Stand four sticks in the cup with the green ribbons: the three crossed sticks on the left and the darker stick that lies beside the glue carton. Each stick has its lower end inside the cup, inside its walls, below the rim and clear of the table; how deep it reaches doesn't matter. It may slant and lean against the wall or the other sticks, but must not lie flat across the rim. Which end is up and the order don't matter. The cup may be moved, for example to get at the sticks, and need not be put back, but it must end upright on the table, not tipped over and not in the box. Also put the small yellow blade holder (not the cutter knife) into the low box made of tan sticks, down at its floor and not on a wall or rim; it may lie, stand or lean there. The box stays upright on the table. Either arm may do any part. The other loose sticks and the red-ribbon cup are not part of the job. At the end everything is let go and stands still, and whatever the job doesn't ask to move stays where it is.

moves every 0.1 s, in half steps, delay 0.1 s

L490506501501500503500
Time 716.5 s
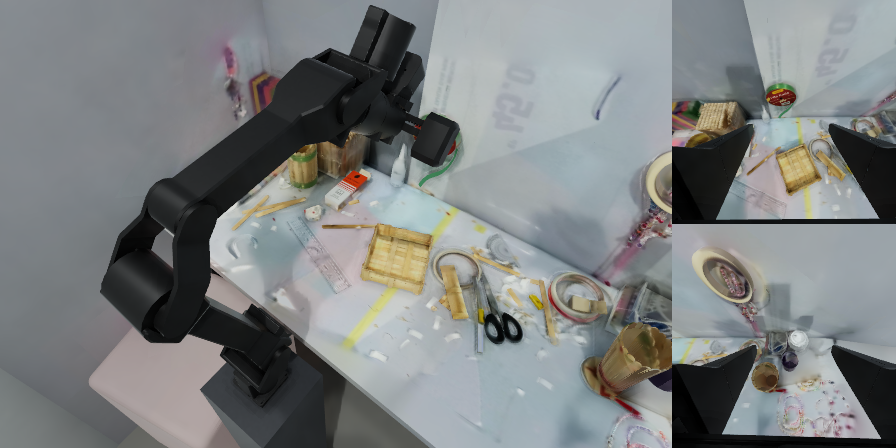C550 R627607308546565560579501439086 L531601384546564562579502439088

L482512503499500506500
L457528505496500514490
L438542507494500517490
L419554510492498521487
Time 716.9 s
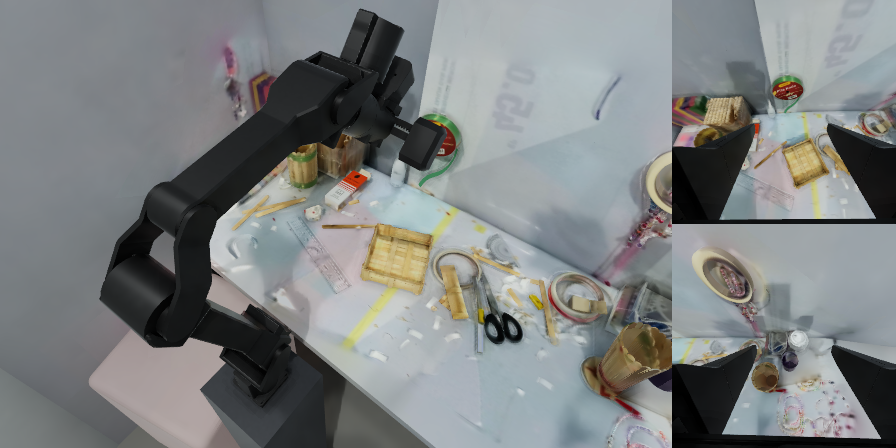C550 R627607308546565560579501439086 L523606385540569561579507439073

L411560512488498523500
L406562513487498522489
L404562512486496520489
L406562513485496517491
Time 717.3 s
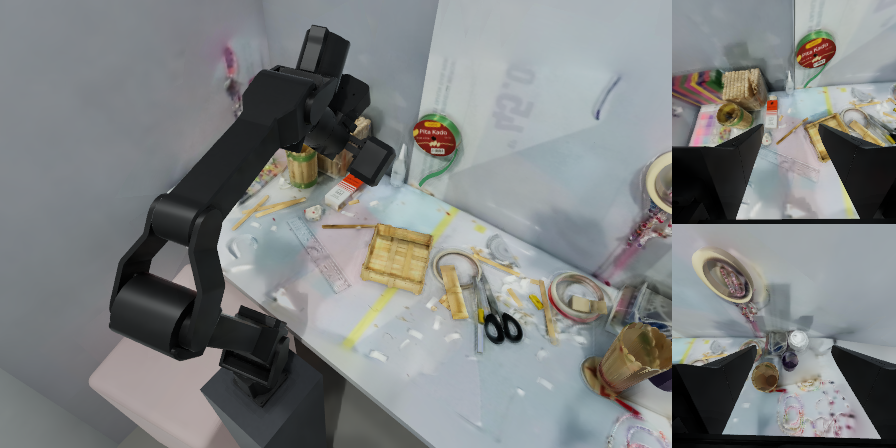C550 R627607308546565560579501439086 L504618388528579555579514440057

L406562513485496514500
L407562512485494510489
L407564512484494507489
L407564512485496505491
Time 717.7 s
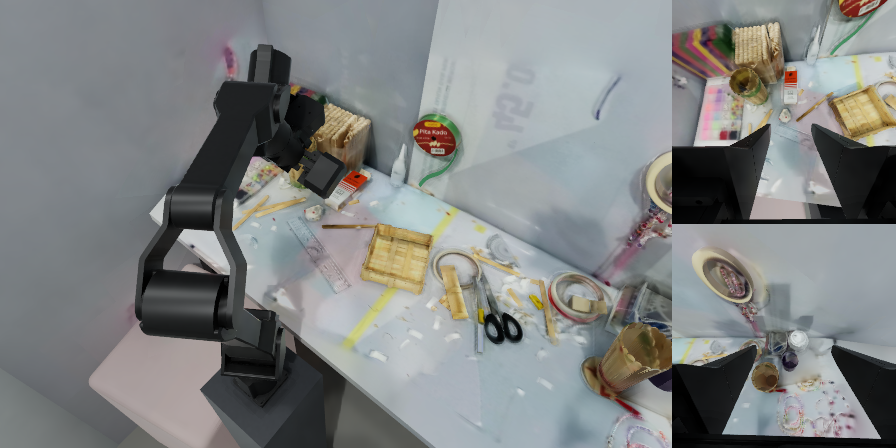C550 R627607308546565560579501439086 L485631391520586547580513442041

L408562513486496503500
L411566512487496499489
L416570512488498497492
L424574510490500497491
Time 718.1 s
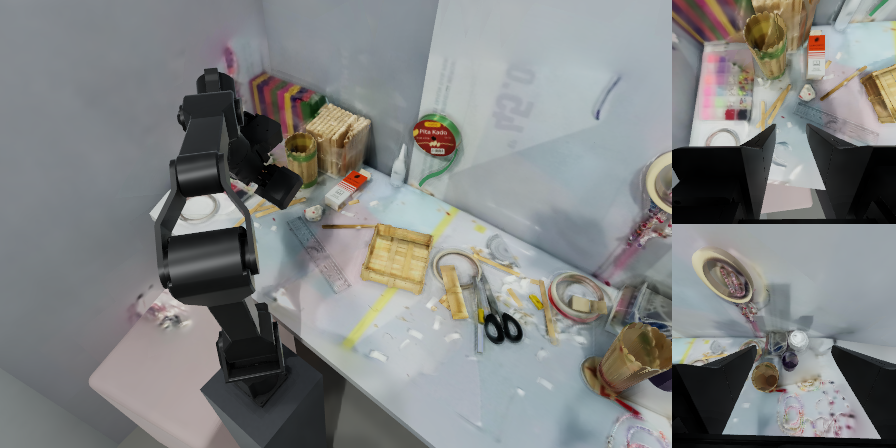C550 R627607308546565560579501439086 L467644393519590539582507443027

L430574512493500496500
L445560509496500495494
L455550505496500495494
L472532504
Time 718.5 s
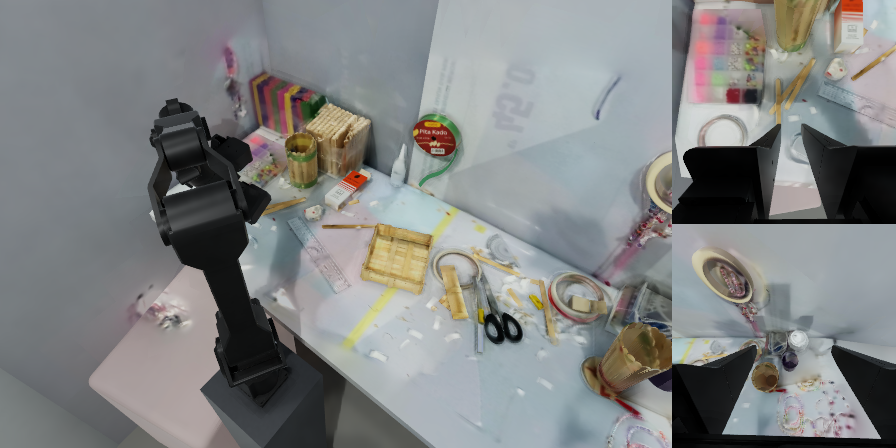C550 R627607308546565560579501439086 L456657395521591535582502443021

L483520506
L493506503
L497502501
hold
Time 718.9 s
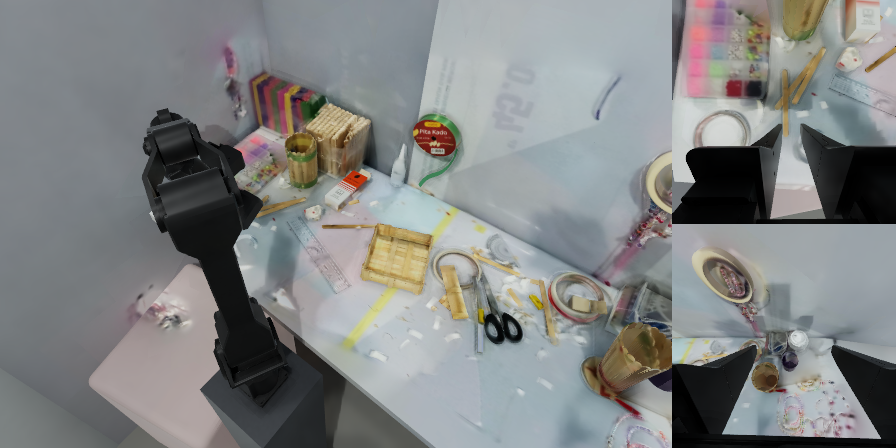C550 R627607308546565560579501439086 L453660395522591534582502443021

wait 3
L499510502
L498522503
L496540502
L493548503498498499500
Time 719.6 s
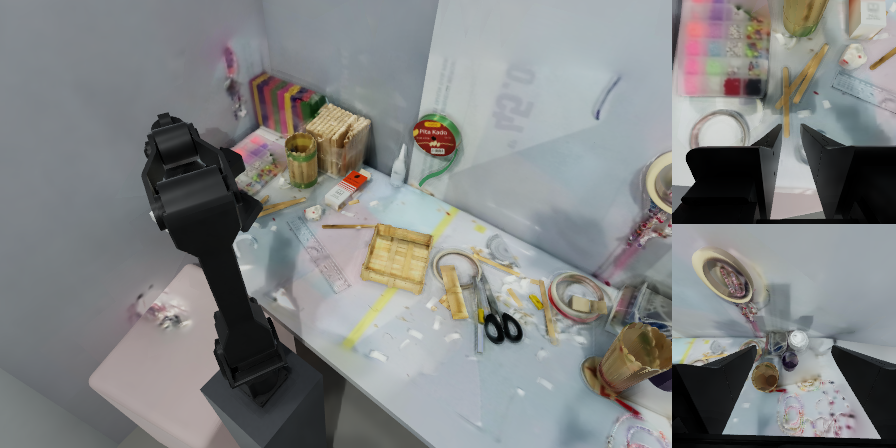C550 R627607308546565560579501439086 L453664396522591534582502443021

L495542501
L497532501
L500522500
L500518500
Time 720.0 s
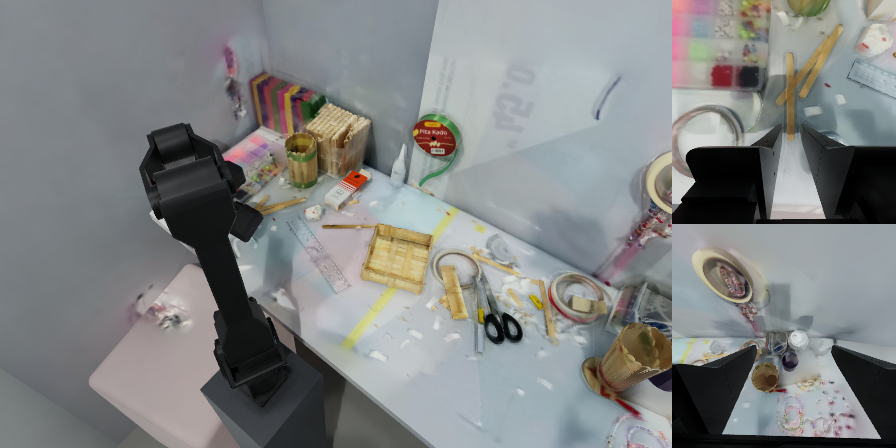C550 R627607308546565560579501439086 L452671396522591534582501443021

L500508500
hold
hold
hold
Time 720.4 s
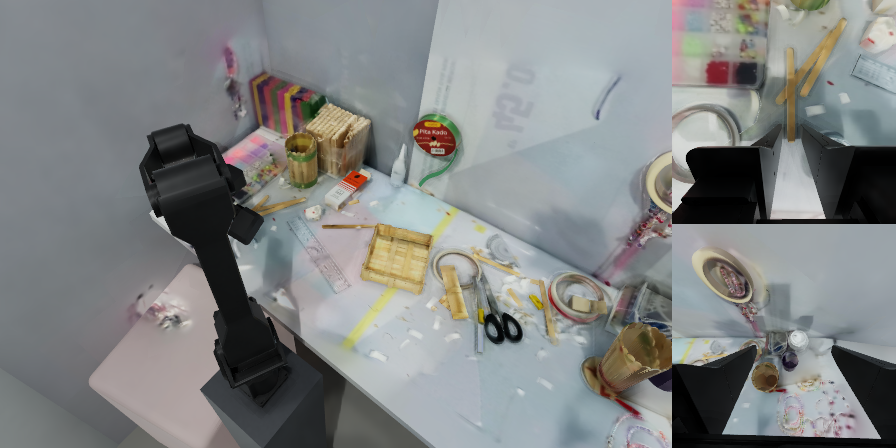C550 R627607308546565560579501439086 L452672396522591534582501443021

L500504500
L500506500
L501508498
L500508500
L500508500
L501506498
L500506500
L502506501
L503506499
L500506500
L501506498
L503506499
L502506501
L502506501
L500506500
L501506498
L503506499
L502502501
L500500500
L501502498500500500494
